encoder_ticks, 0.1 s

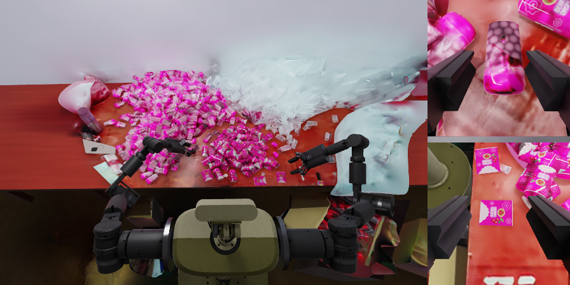R joints -57 42 87 -81 88 113 -78, 428 -382 124, 0 62 -79, 100 0 0, 54. L joints -129 -75 136 -75 -55 59 28, 615 187 19, 32 -56 -77, -87 -50 1, 49. Camera -116 18 1269, 53 2 -85, 0 -100 -2
1404,2521,3039,1132,3046,3334,1161,54,576,1198,3593,1200,1427,2716,2362,49

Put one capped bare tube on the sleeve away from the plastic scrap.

1419,2556,3018,1098,3020,3323,1205,57,578,1199,3593,1193,1434,2716,2350,27
